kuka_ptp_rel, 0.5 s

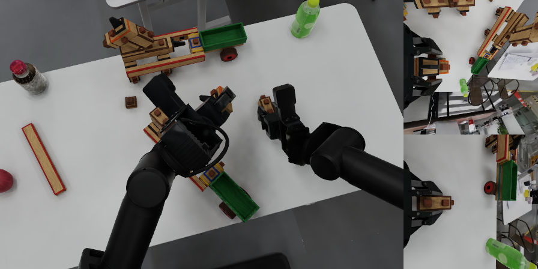R joints -38 -42 71 -80 -80 12 -35, 550 -229 23, 70 3 -71, 4 -100 0, 31. L joints -28 8 -32 -98 103 27 66, 527 -68 254, 57 -48 -67, 18 -72 67, 54. Camera 239 46 1045, 27 -7 -96, -25 -97 0

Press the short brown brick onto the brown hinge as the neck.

R: PTP_REL {A1 -0.37, A2 -0.17, A3 0.15, A4 -0.16, A5 0.17, A6 0.41, A7 0.12}
R: GRIP(0.0)
L: GRIP(12.9)
